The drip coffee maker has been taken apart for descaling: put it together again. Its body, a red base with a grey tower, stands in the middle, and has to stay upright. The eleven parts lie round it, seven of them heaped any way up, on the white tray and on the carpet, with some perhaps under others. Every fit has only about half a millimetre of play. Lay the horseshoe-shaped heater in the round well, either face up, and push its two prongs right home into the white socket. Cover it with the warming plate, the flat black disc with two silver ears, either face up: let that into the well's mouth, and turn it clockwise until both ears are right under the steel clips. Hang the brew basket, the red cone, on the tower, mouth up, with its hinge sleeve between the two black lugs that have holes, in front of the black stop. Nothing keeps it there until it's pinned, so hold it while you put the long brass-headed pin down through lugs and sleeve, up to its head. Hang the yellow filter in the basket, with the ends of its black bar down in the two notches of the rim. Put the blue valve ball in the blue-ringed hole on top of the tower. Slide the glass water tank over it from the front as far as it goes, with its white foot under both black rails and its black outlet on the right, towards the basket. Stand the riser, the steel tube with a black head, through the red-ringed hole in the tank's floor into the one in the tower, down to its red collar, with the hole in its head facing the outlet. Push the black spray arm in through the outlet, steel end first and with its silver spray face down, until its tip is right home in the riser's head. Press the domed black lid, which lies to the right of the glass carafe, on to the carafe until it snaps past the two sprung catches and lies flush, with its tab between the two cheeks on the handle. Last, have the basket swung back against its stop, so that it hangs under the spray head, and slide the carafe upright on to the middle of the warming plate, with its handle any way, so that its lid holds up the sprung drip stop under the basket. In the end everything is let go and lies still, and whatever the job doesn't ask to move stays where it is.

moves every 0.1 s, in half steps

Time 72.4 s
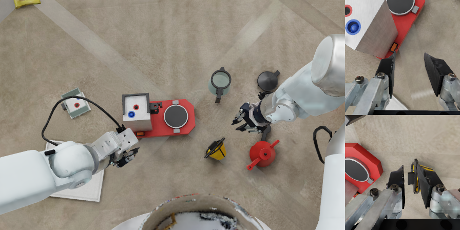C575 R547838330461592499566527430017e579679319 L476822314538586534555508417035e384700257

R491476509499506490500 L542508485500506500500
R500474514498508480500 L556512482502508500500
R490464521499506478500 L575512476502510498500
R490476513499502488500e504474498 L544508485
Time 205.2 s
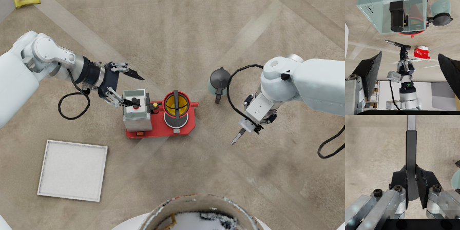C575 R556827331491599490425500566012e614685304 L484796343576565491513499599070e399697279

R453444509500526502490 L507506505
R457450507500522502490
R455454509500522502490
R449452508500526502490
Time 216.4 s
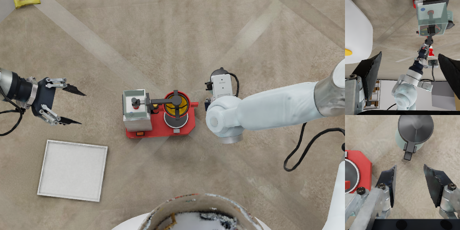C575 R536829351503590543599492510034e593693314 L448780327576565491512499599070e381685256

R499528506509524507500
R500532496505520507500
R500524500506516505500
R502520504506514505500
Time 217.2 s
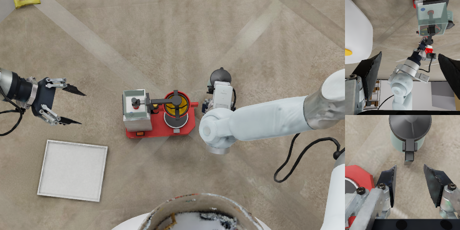C575 R536838351506587548599499489034e591705311 L448780327576565491512499599070e381685256

R502512502504508502500
R500508502
hold
hold
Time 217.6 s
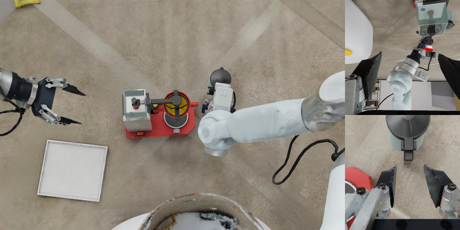C575 R536839351507587549599500486034e591707310 L448780327576565491512499599070e381685256

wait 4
R501514508
R502528514500498502500
R506530515
R508524515500498498500
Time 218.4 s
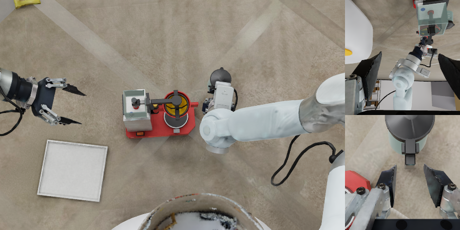C575 R537844353506587549599501487034e590709309 L448780327576565491512499599070e381685256

R503518512
R503510506
R504510504
R502512504
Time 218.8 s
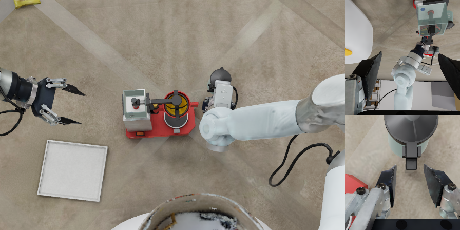C575 R537846355506587550599500488034e588711309 L448780327576565491512499599070e381685256

R503514506
R503512506
R504510504
R502508502e505510494
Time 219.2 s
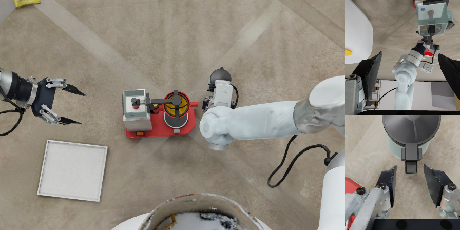C575 R537848356506586550599500488034e588712309 L448780327576565491512499599070e381685256

R500504500
R504502500
R506500501
R506500501
R506500501
R506500499
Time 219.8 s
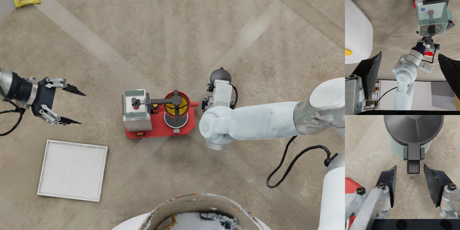C575 R537849356506587550599500488034e588713308 L448780327576565491512499599070e381685256

hold
hold
hold
hold
R500500500500500500467
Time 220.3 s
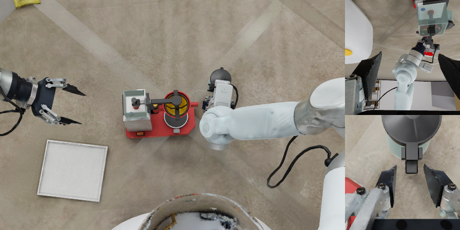C575 R537849356506587550599500488029e588713308 L448780327576565491512499599070e381685256

R500500500500500500467
R500500500500500500477
R500500500500500500488
R500500500500500500488
R500500500500500500488
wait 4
R500470500
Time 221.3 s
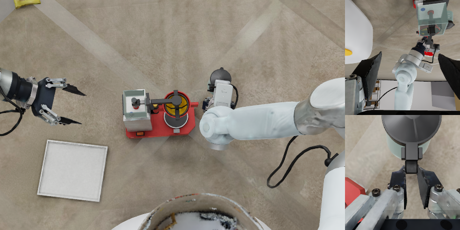C575 R537848356506587549599500487014e589712308 L448780327576565491512499599070e381685256

R500440498
R490426467502494502490
R482430429500488502490
R478464409496486502490e533488492
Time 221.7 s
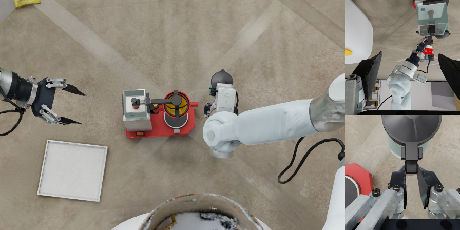C575 R536835348504586550600500492014e594705309 L448780327576565491512499599070e381685256

R475484419498490502490e520512486
R479496421498494502490
R480498445500494502490
R480500447500494500490
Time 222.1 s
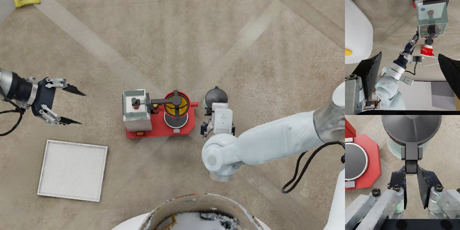C575 R533834335502586550600500497014e597707307 L448780327576565491512499599070e381685256

R477502439500492500490
R468506426498490502490e500536484
R480504447498494500490e508536479
R469510454498496500490
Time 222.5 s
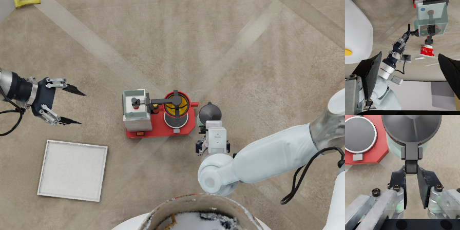C575 R529835323500587550600499502014e596713305 L448780327576565491512499599070e381685256

R456514459500494500490
R451516456500492502490
R466514466e488540481
R469512488500496500490e496538479
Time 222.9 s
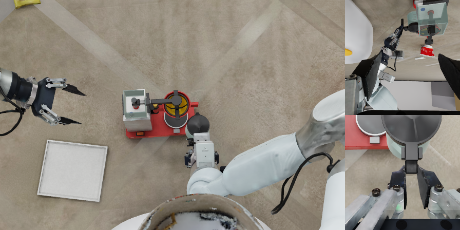C575 R521838316497587550600500506014e591719304 L448780327576565491512499599070e381685256

R470512501
R475508511
R477508507
R481508504500498500490
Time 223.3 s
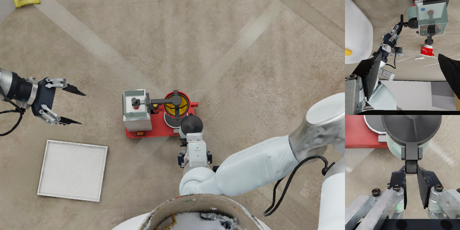C575 R517839316497587550600500507014e588722303 L448780327576565491512499599070e381685256

R483504506e499516490
R483504506e501516488
R487506505
R487504505
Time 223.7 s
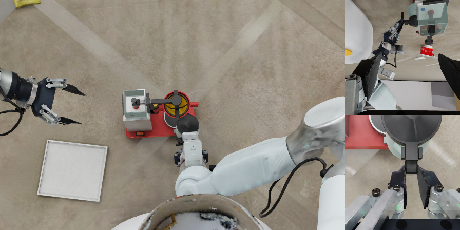C575 R514840317496587550600500508014e588724301 L448780327576565491512499599070e381685256

R490502503
R494500501
hold
hold
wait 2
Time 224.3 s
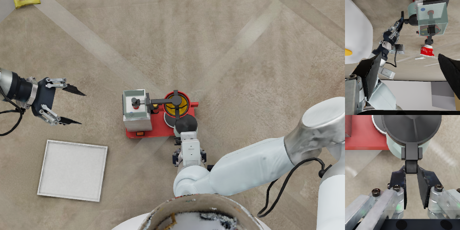C575 R513840318496587550600500508014e587725301 L448780327576565491512499599070e381685256

hold
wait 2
R495502507
R490502515
R488502519
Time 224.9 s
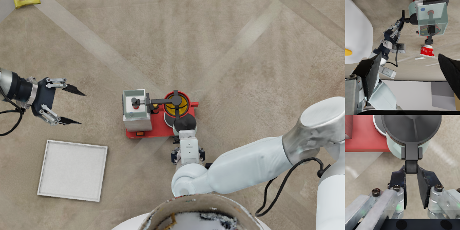C575 R512841319497587549600500508014e586725302 L448780327576565491512499599070e381685256

R488502521
R487500523
R485500522
R486500520
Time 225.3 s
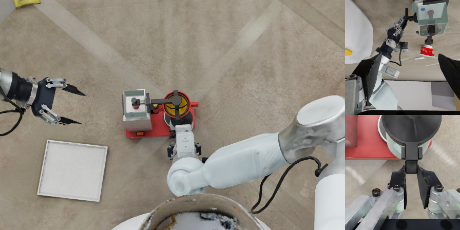C575 R509841323497587549600500508014e584725302 L448780327576565491512499599070e381685256

R488500521e501508494
R492500513e505508493
R495500511
R494500513
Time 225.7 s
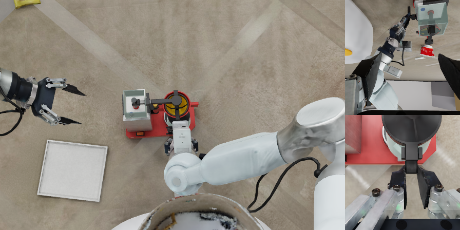C575 R507841325496587549600500508014e584726301 L448780327576565491512499599070e381685256

R492500515
R492502513
R492502513
R492502513
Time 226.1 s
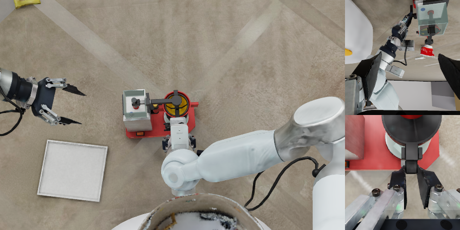C575 R506841328496587550600500508014e582726302 L448780327576565491512499599070e381685256

R497502508e503508494
Re507508493
hold
hold
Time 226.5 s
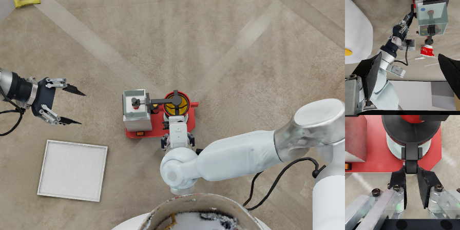C575 R505841328496587550600500508014e583727301 L448780327576565491512499599070e381685256

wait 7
R500502500500498500516
R500502500500498500516
R500500500500500500513
R496498500500500500505
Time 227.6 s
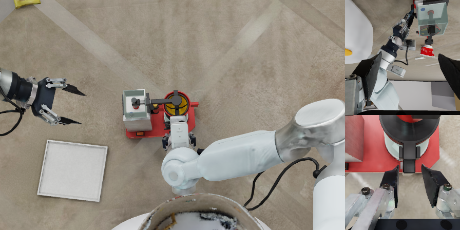C575 R506842329496587550600500508027e583727301 L448780327576565491512499599070e381685256

R496498500
R496498500
hold
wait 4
R499476488
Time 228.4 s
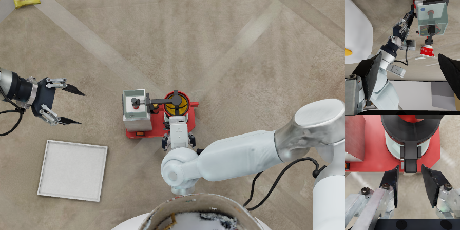C575 R506841328497587550600499508028e583726301 L448780327576565491512499599070e381685256

R501454474
R498440464
R500436462
R499434460e522484505
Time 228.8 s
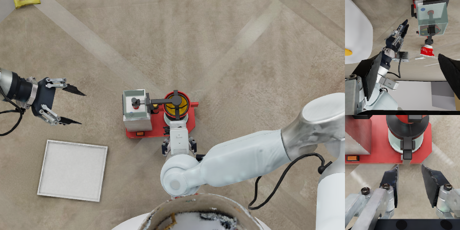C575 R506831323497587550600499507028e585723303 L448780327576565491512499599070e381685256

R499432458e520484504
R497460473
R495486491
hold
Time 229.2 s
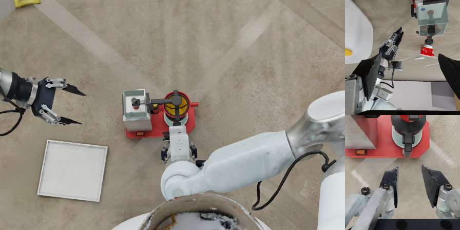C575 R506822317496587549600500508028e587721303 L448780327576565491512499599070e381685256

hold
hold
hold
hold
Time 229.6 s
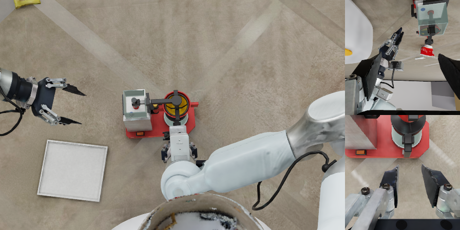C575 R506822317496587550600500508028e588721303 L448780327576565491512499599070e381685256

hold
hold
hold
hold
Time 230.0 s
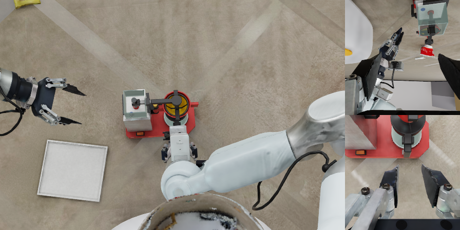C575 R506822317496587550600500508028e588721303 L448780327576565491512499599070e381685256

hold
hold
hold
hold
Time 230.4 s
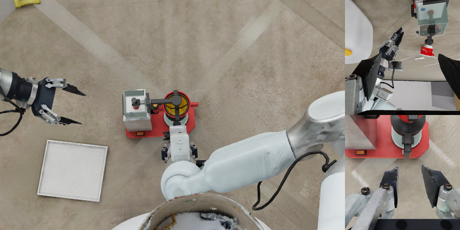C575 R506822317496587550600500508028e588721303 L448780327576565491512499599070e381685256

done
